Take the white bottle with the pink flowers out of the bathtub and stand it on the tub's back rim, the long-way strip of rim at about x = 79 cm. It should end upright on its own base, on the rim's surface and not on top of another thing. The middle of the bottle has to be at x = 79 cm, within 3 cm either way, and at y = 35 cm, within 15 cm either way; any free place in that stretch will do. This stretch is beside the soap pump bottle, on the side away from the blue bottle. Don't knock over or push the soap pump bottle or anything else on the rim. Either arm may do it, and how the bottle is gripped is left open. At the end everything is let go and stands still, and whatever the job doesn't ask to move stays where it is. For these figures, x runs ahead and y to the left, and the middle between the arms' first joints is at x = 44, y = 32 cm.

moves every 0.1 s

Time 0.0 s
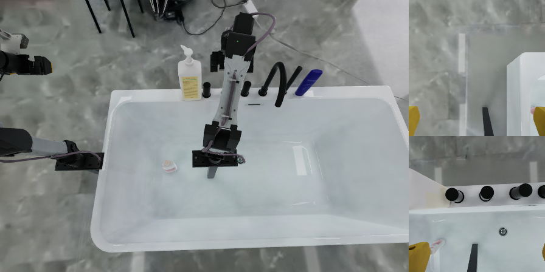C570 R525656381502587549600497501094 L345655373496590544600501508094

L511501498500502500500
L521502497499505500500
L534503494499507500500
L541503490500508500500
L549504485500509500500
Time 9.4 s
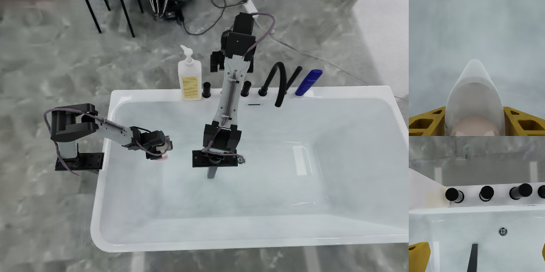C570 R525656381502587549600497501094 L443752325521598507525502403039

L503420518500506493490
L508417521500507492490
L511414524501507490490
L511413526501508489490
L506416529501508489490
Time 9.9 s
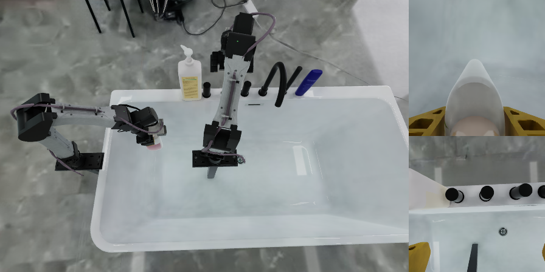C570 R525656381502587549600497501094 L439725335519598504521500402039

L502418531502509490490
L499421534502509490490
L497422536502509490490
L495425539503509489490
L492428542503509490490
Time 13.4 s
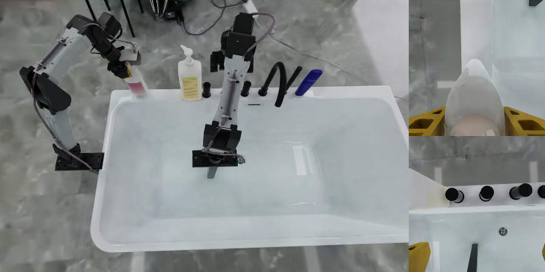C570 R525656381502587549600497501094 L419684393529596501507499400039

hold
L500505500
L500508500
L500510500
L499508500
L500507500
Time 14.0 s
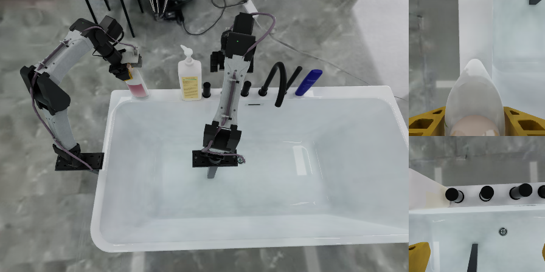C570 R525656381502587549600497501094 L419688393529596500507498400039

L500506500
L500504500
L500503500
L500503500
L500503500
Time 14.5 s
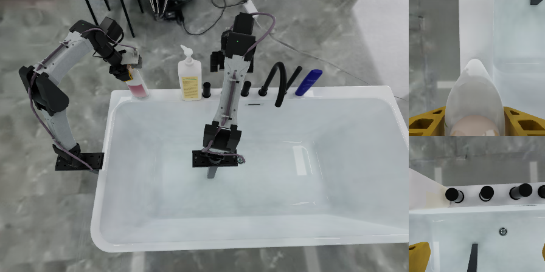C570 R525656381502587549600497501094 L419689393529596501507499400039

L500503500
L500503500
L500503500
L500503500
L500503500
L500503500
L500503501
L500503501
L500502501
L500502501
L500502501499500501528
L500502501499500501528
L500502501499500501523
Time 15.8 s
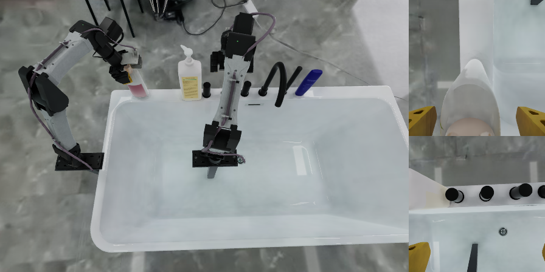C570 R525656381502587549600497501094 L419689393529596501507499400065

L500502501
L500502501
L501502502
L497492501500499500519
L492482500500499500519
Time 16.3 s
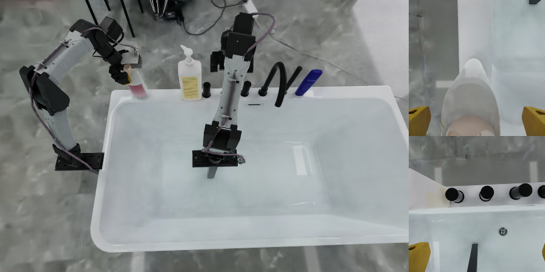C570 R525656381502587549600497501094 L419687393529596500507498400079

L486469499501497496519
L481461500502496493510
L477457495502495490505
L477450492504495487500
L480449489505496488500
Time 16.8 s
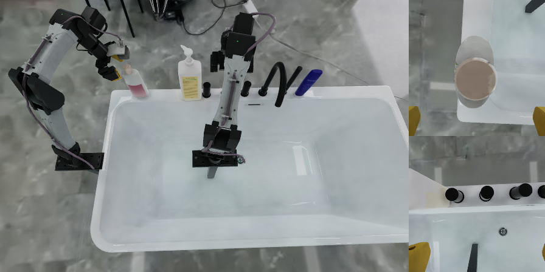C570 R525656381502587549600497501094 L409677393535594500515494401093

L482451488506498490500
L491465490506500493500
L497478493505501495500
L500485494503501496500
L500487495503501497500
